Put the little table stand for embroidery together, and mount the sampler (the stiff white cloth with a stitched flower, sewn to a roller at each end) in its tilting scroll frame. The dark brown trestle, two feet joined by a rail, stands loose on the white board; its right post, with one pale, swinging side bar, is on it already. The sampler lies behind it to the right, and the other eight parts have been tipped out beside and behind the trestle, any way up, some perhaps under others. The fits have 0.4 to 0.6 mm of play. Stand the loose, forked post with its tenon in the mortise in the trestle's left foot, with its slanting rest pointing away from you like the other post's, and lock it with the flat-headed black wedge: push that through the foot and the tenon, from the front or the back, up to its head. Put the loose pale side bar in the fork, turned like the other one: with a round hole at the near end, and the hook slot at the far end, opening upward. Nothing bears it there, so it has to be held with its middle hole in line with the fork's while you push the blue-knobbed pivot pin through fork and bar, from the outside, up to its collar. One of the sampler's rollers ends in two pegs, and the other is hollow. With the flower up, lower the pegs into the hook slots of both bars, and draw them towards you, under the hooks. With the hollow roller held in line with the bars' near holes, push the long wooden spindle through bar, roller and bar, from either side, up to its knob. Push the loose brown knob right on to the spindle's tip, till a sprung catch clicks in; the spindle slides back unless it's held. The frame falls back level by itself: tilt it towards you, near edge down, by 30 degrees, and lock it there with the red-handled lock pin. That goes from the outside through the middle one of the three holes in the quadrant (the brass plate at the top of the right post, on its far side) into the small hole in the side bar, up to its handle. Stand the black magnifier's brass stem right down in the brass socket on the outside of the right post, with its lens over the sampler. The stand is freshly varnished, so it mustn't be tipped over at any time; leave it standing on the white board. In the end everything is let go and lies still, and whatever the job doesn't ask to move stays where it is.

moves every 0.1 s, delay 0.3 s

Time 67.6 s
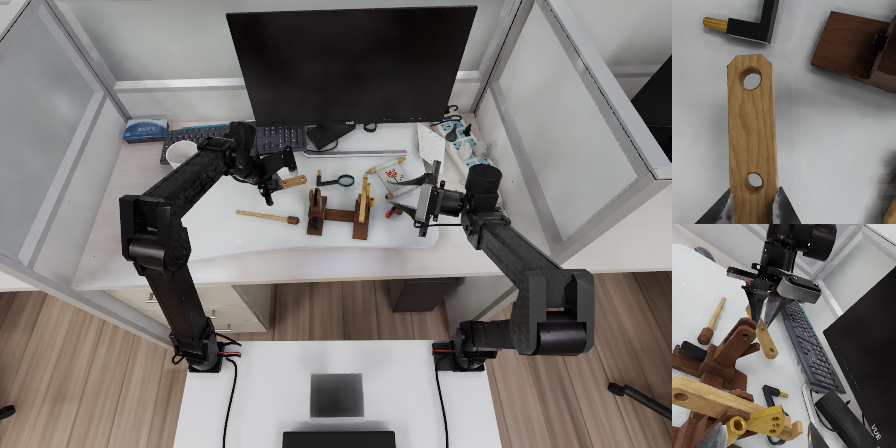C560 R529661369406510532519437576040 L462693394544585529528518406022

R486474508505499506500 L521474497509511490490
R483470509505498507500 L525469495511514488490
R487475508505499505500 L530463494513517486490
R496486506503501502500 L532461493514518486490
R500496505501503501500 L531462492514517486490
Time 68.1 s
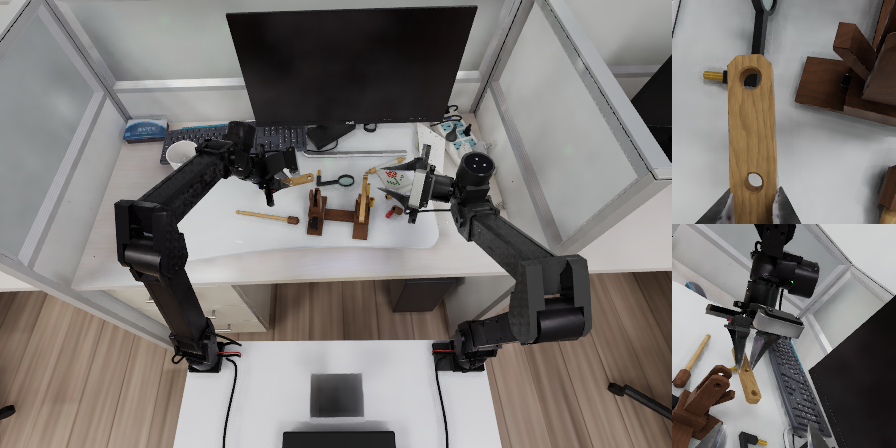C560 R520649371403500525519434573040 L468687393555578530518524404022

R501497505501503501500 L531461492514517485490
R501497505501503501500 L530462491514518485490
R501498504 L530462490514518486490
R501498503 L530460490514518486490
R500499502 L530458490515518485490
